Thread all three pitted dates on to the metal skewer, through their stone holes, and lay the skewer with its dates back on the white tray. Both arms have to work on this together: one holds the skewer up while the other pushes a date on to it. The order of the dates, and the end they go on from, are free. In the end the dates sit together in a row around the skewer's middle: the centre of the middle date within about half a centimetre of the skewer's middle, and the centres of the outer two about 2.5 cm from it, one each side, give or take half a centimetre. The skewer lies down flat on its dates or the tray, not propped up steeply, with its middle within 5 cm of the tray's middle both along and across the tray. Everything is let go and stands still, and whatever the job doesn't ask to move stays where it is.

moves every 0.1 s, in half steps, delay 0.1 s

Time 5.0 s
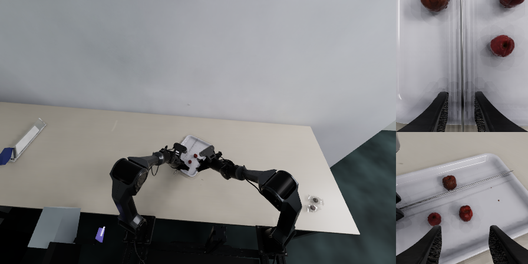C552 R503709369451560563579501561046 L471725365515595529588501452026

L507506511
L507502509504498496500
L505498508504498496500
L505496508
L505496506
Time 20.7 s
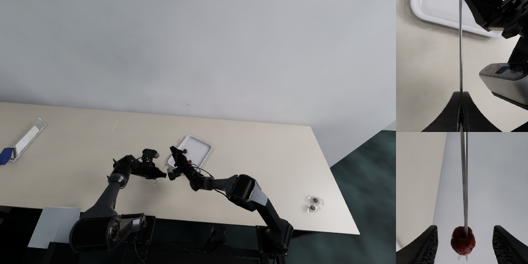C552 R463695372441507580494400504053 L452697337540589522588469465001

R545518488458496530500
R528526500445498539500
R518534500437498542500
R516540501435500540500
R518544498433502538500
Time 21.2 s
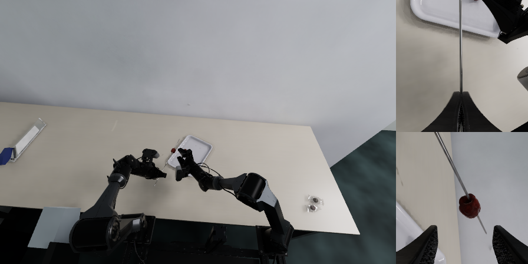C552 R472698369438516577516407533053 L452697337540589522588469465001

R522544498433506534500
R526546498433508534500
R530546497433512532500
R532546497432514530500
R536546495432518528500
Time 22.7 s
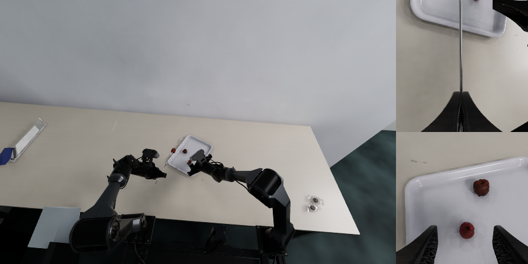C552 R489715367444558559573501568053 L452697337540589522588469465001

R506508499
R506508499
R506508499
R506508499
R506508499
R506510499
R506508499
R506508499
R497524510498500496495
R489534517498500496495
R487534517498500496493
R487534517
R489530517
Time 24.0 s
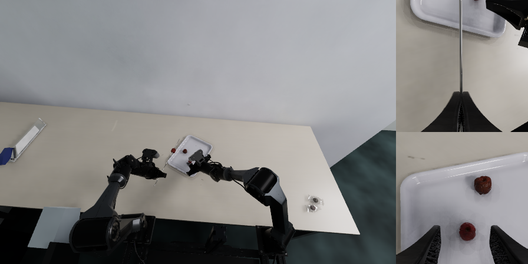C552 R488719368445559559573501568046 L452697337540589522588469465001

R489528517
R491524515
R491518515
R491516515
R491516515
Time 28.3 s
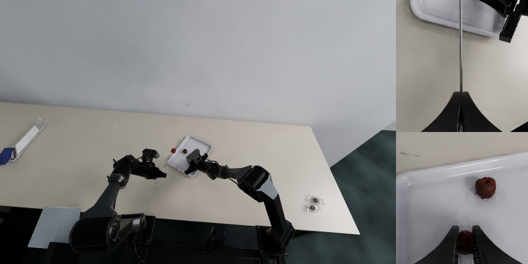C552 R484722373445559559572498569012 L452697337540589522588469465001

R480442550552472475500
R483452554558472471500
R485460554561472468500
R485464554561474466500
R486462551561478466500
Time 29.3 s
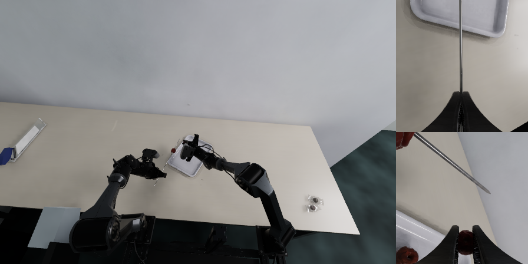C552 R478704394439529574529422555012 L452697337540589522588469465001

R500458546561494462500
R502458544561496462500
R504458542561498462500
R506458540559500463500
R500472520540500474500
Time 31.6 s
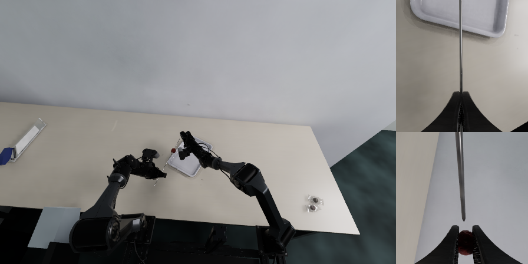C552 R474694400441507580494400504012 L452697337540589522588469465001

hold
R493500489
R488502479
R488504479
R490504479
R492502483
R495502484
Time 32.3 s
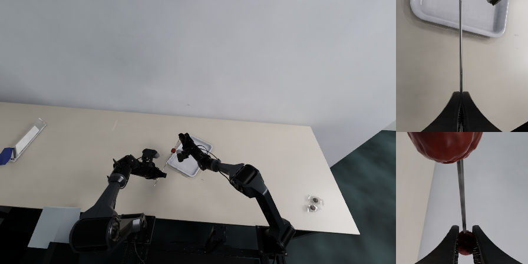C552 R472694397440507580494400505012 L452697337540589522588469465001

R495500484
R495500484
R495502484
R497502488
R497502492
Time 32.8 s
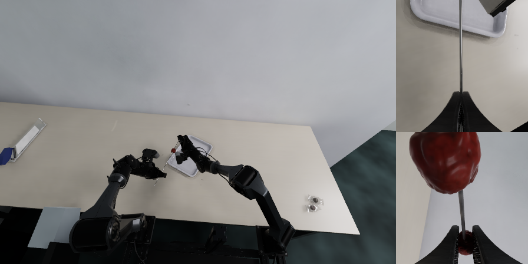C552 R471694393441507580494400505012 L452697337540589522588469465001

hold
hold
hold
hold
R497502488
R492502477
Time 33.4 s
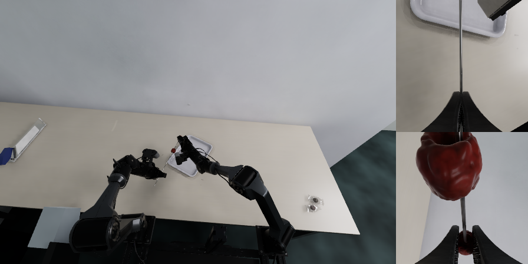C552 R471694393441507580494400505012 L452697337540589522588469465001

R484502459
R479502448
R477502440
R477502444
R484502459
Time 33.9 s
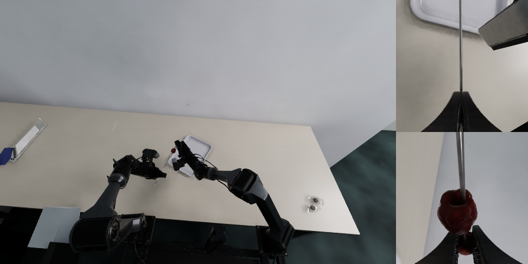C552 R467694383440507580494400504012 L452697337540589522588469465001

R487502467
R489502471
R489502471
R490502475
R492502483
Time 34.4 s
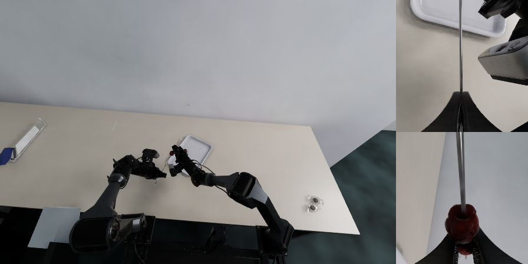C552 R464694376441507580494400504012 L452697337540589522588469465001

R495502484
R495502484
R494502482
R492502483
R495502488
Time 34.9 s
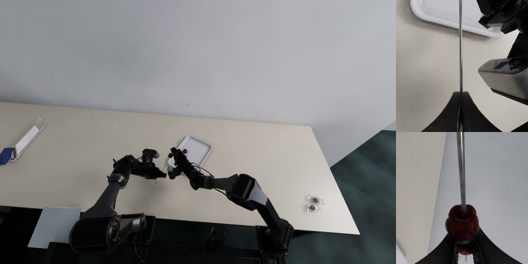C552 R463695373441507580494400504012 L452697337540589522588469465001

R497502494
hold
hold
hold
hold
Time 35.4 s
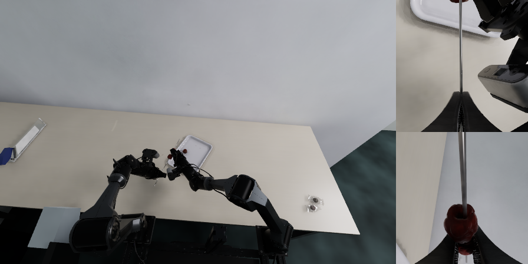C552 R463695372441507580494400504012 L452697337540589522588469465001

hold
hold
hold
R500500500500500500540
R500500500500500500540
R500500500500500500530
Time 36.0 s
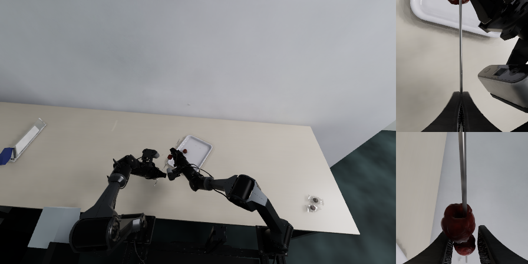C552 R463695372441507580494400504034 L452697337540589522588469465001

R500500500500500500510
hold
hold
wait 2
R529500489498498502500
R558500477494498505500
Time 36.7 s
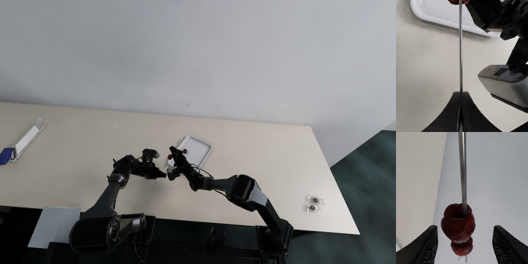C552 R463695371441507580494400504053 L452697337540589522588469465001

R551510487476498518500
R529518506459496532500
R508526519443496541500
R500536522437496542500
R498538524433500540500
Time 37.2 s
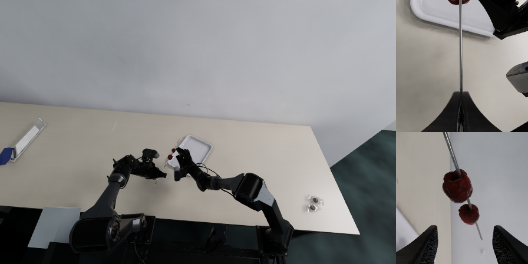C552 R470698370439514578510404526053 L452697337540589522588469465001

R496536526433504540500
R500538528433508538500
R506542528433510536500
R513548529433514532500
R517550529432516530500
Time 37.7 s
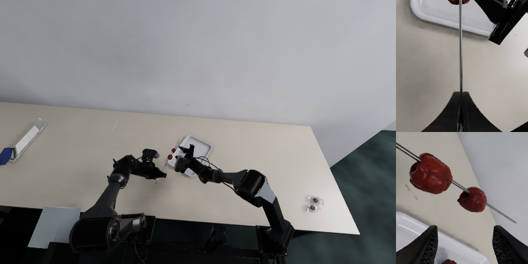C552 R471703375437530572537431562053 L452697337540589522588469465001

R523550528432522528500
R529550530434526528500
R535548529434530526500
R539548531436532526500
R543546530440534523500
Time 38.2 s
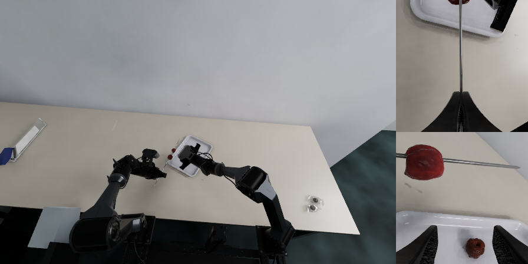C552 R476711380441547566561473574053 L452697337540589522588469465001

R545544530443536519500
R532534519461524511500
R519522510478514504500
R508514505492504499500
R504512504
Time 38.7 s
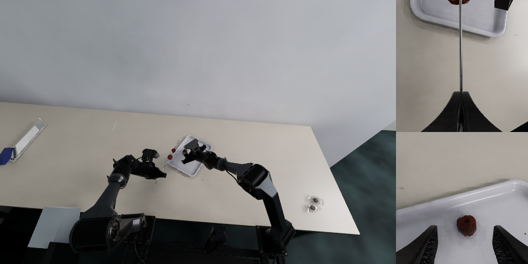C552 R482716384447558561576501565053 L452697337540589522588469465001

R502510504
R502510504
R502510504
R502510504
R502510504
R502510504
R502508502
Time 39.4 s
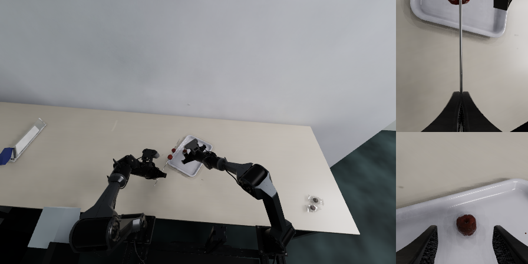C552 R482716384447559561576501565053 L452697337540589522588469465001

R502506502
R502506502
R504506502
R504506502
R504506504
R502506502
R502506502
R502506502
R502506502
R493520513498502498495
R486532521498502498495
R488530521498500498493
R489530517
R491526515
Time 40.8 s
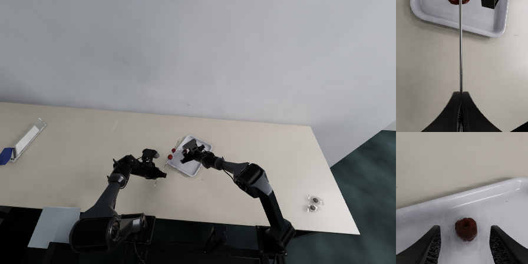C552 R480720386448559561576500565046 L452697337540589522588469465001

R491524515
R493522515
R495518512
R497516512
R497516510
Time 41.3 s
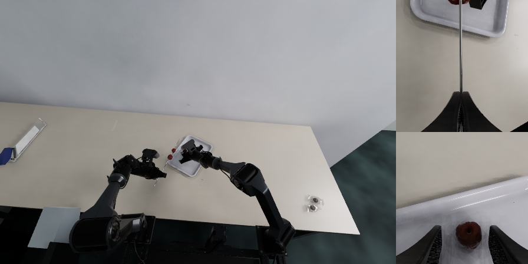C552 R478724389447560561576501565045 L452697337540589522588469465001

R497516510
R499514510
R501510508
R503506506
R502504504
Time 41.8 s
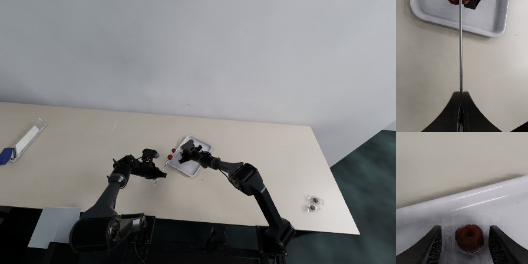C552 R477726390447560560576501565045 L452697337540589522588469465001

R504504504
R504502504
R504502502
R502502502
hold
hold
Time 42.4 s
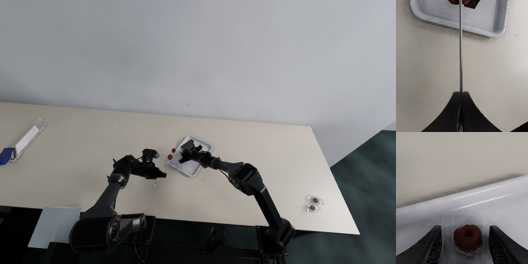C552 R477727390447560560576500565045 L452697337540589522588469465001

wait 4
R502502502500502500495
R500500500500500500495
R500500500500500500490
R500500500500500500490
R500500500500500500490
R500500500500500500490
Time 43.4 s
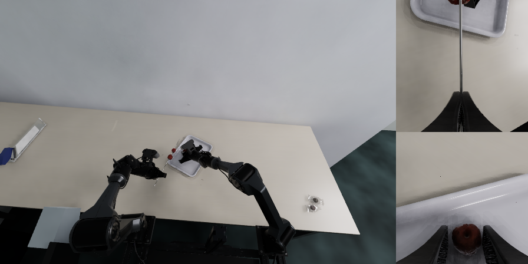C552 R477727390448560560576500565033 L452697337540589522588469465001

R500500500500500500490
R500500500500500500490
R500500500500500500490
R500500500500500500490
R500500500500500500495
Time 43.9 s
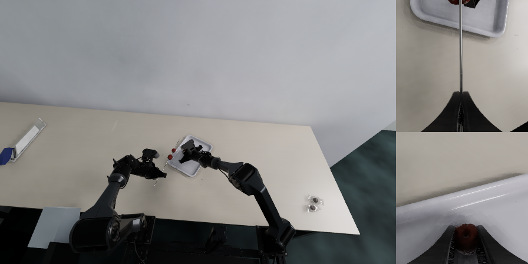C552 R477727390448560560576500565020 L452697337540589522588469465001

R500500500500500500495
R500470502504498500495
R498442504508496497505
R497430512525486490500
R494424521543476482500
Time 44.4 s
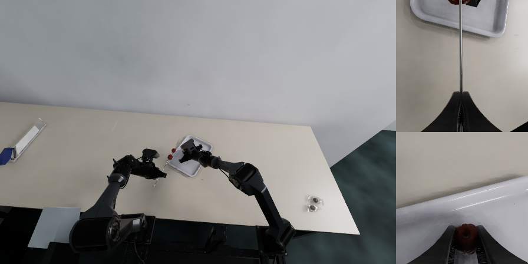C552 R477724390448560561575499566020 L452697337540589522588469465001

R492434527556470475500
R493440529562470472500
R495442531564472472500
R497442530564474470500
R498446528564476470500
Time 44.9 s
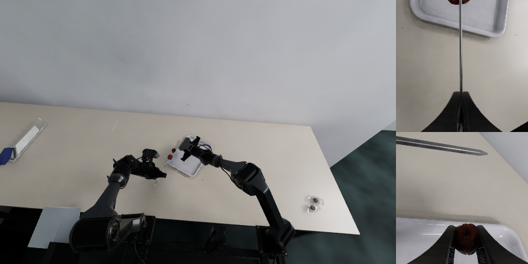C552 R476714395444547568555461573020 L452697337540589522588469465001

R500448526563478468500
R500450524563480468500
R502452522563482466500
R504454520563486464500
R506456520565488464500
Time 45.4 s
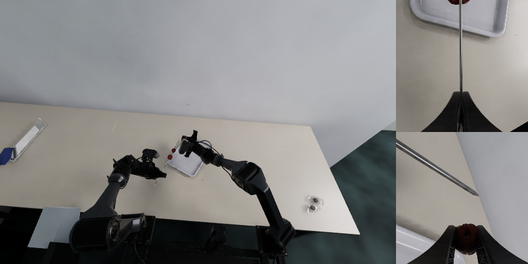C552 R476705401441531574531423556020 L452697337540589522588469465001

R508456517565490462500
R512456517563494464500
R513456515561496462500
R513458513561498462500
R506472501542500474500
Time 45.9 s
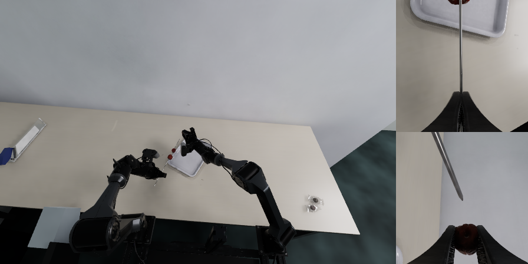C552 R477696405440513579503402518020 L452697337540589522588469465001

R499488488523502488500
R492498479508502497500
R488500473
R483496469
R483492469
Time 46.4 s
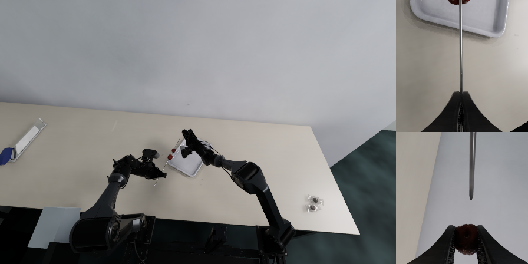C552 R477695403440509580492400505020 L452697337540589522588469465001

R488486477
R493484487
R497484492
R500484496
R500484496
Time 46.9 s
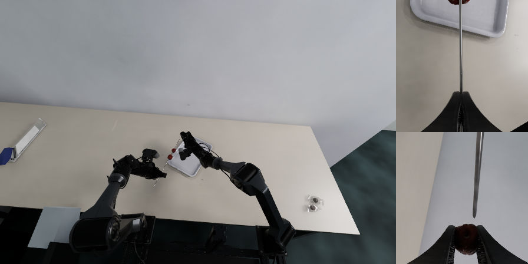C552 R475696400440509580492400505020 L452697337540589522588469465001

R499486494
R499484494
R500484496
R500484496
R499486494
R499486494
R499486494
R500486496
R499486494
R500488496
R500490496
R500490496
R500490496
R500492496
R500492496
R498492496
R498492496
R498492496
R498492496
R498492496
R500492496
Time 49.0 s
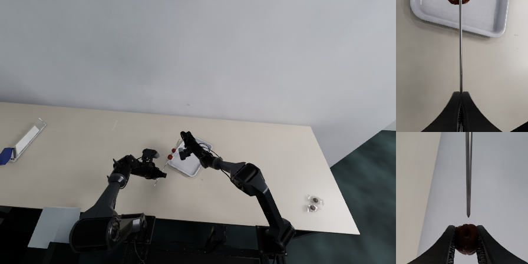C552 R475695400440508580493400505020 L452697337540589522588469465001

R500494498
hold
hold
hold
R495502488
R492504481
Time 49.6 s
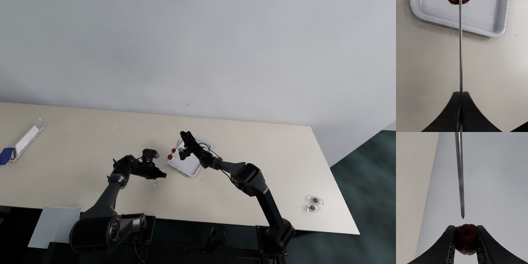C552 R475694400441507580494400504020 L452697337540589522588469465001

R490504481
R490502481
R495500484
R495500484
R497500486
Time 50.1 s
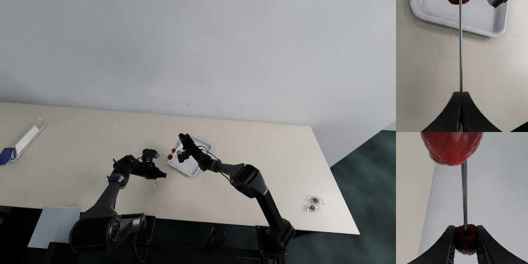C552 R473694396440507580494400504020 L452697337540589522588469465001

R495502486
R495502486
R497500490
R499500494
hold
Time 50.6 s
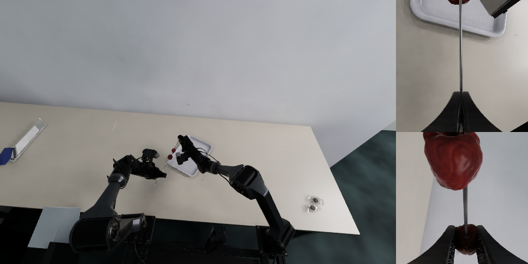C552 R472694393440507580494400504020 L452697337540589522588469465001

hold
hold
R497500486
R490502475
R482502455
R477502444
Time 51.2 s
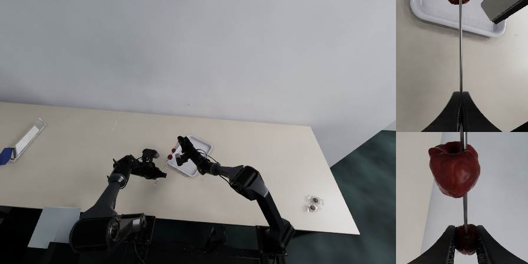C552 R471694391441507580494400504020 L452697337540589522588469465001

R474502436
R474502434
R476502434
R477502440
R484500457
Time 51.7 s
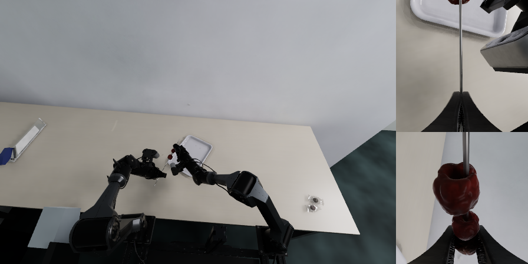C552 R466695377440507580494400504020 L452697337540589522588469465001

R487500465
R489500469
R489500469
R490502473
R492500481
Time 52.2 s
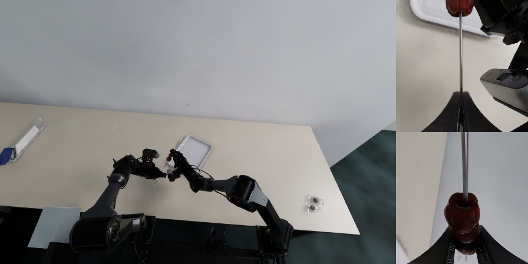C552 R463695370441507580494400504020 L452697337540589522588469465001

R495500484
R495500484
R495500484
R492502483
R493500485
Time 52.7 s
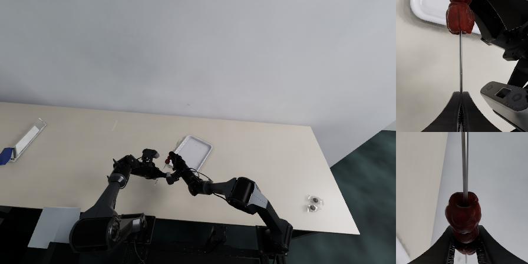C552 R462695366441507580494400504019 L452697337540589522588469465001

R495500490
R498500496
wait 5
L501500506
L503500510
L505500514
L506498518
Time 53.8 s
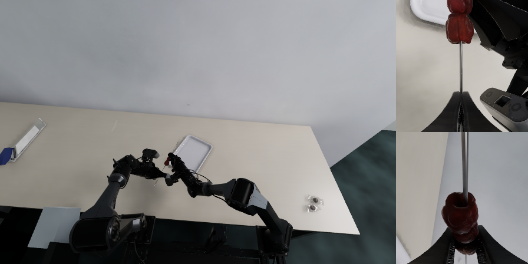C552 R461695365441507580494400504019 L452697338540589522588469465001

L505498516
L503498512
L503500510
L501500510
L501500510
L501500510
L501498510
L501498510
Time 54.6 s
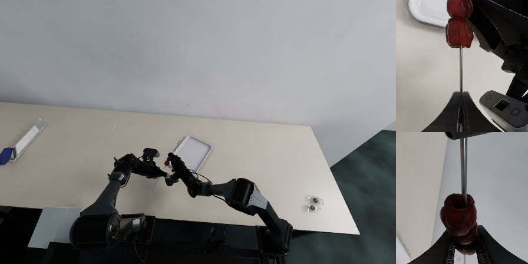C552 R461695365441507580494400504019 L453697338540589521588468465001

L501498508
L501500506
L501500506
L501500506
L502500504
L502500504
L500498504
L500498504
L500498504
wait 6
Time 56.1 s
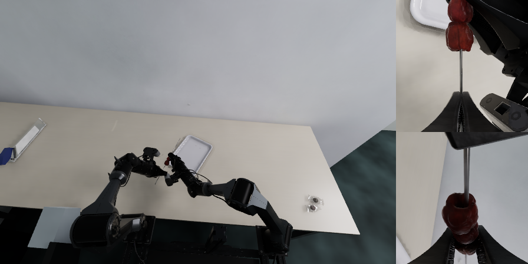C552 R461695365441507580494400504019 L453697339540589522588468465001

hold
R500500500500500500535
R500500500500500500535
R500500500500500500523
hold
hold
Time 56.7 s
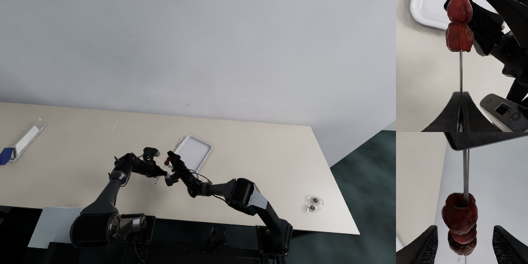C552 R461695365441507580494400504053 L453697339540589522588468465001

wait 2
R529498491
R559498485
R559498485
R566492498
R573484508
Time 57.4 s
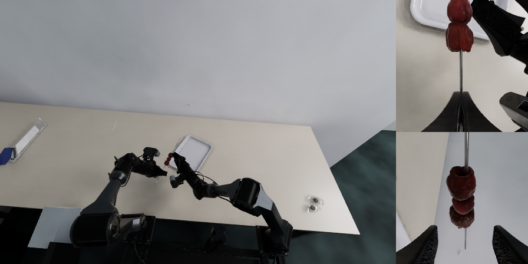C552 R468694362441507580493400503053 L453697339540589522588468465001

R583480513
R561486511
R559488511 L507506507500500502500
R568486514 L511510513502502504500
R580484515 L514512519503502506500
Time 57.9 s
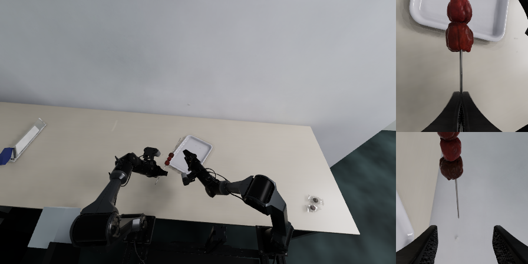C552 R482690364441506580493400503053 L454697340540589522588469465001

R559488513 L507510513
R559488513 L510512519503502508500
R565486512 L516518525503502510500
R579484513 L521522532505504512500
R557490511 L512516525503502510500
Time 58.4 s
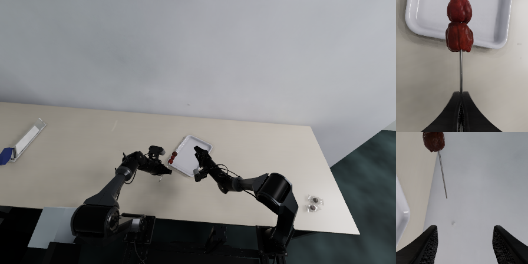C552 R497686367441506580494400503053 L457700344537590522589472463001

R551494510 L519522534505504512500
R551494510 L530530546507506515500
R543496506 L528528542507506513500
R524502504 L530530548507506515500
R508506501 L535532553508506517500
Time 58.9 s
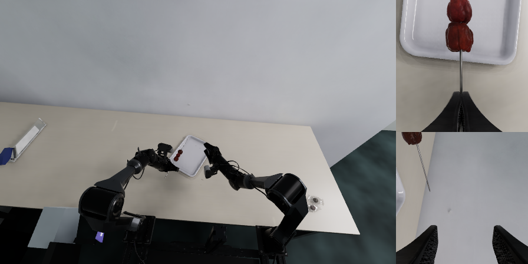C552 R508683370441505581495400502053 L463705351531592524589481459001

R502510500 L528528544507504515500
R502510498 L530530548509504515500
R502510498 L535534553510506517500
R502510498 L530528546507506515500
R502510500 L522532540507506513500
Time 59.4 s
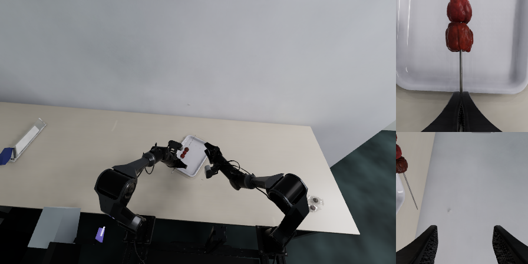C552 R508683369441505580495400502053 L471713360522594526589492456001

R500508500 L517536531507504509500
R500508500 L517538529505504510500
R502508500 L510524521505502506500
R502508500 L505520514504502504500
R502508500 L501520510
